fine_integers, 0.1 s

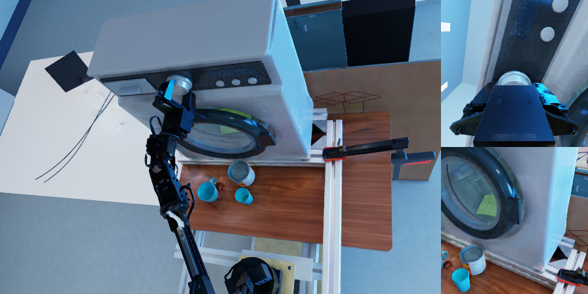R 312 102 432, 100 3 0, 1 -30 -96, 45. Camera 3 -250 918, 34 42 -84, 17 -91 -38
31241,10169,43236,-14387,10223,-14032,4548

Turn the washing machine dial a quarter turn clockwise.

31309,10212,43341,-14119,10458,-13746,0
